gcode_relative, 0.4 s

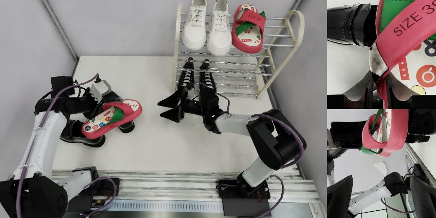R 282 29 189, 29 95 -15, -12 -12 -99, 70. L 280 286 188, 55 -44 -71, -73 -66 -16, 12. Camera -119 15 861, 51 1 -86, 2 -100 -1

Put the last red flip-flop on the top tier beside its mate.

T1 G91 G1 X-5.9 Y15.3 Z-14.5 A0.7 B-0.3 C5.6 S70.4
T2 G91 G1 X-14.6 Y0.5 Z-1.0 A-1.6 B-2.4 C-5.3 S0.0
